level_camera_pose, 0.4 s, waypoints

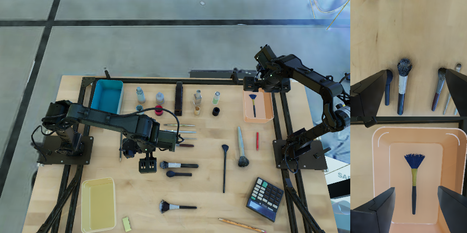R 376 930 547, 1 99 16, 100 0 -4, 43. L -97 896 259, 0 100 0, -6 0 100, 60. Camera 1046, 0 91 41, 100 0 0
R594733387501599516600500496043 L476724315500600500494500600060

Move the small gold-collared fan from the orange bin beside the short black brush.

R594733387501599516600500495043 L451720323500600500493500600060
